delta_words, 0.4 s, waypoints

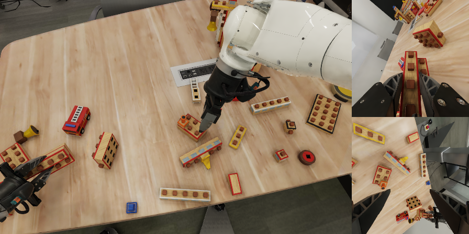R 74 519 313, -31 91 -29, -22 -36 -90, 88. L -396 642 221, 33 44 84, 39 75 -54, 31. Camera 744, 0 86 51, 100 0 0

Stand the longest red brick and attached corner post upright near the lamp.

R right 0 tipaway 0 open 1 L right 8 up 2 near 15 cw 21 tipleft 22 close 31
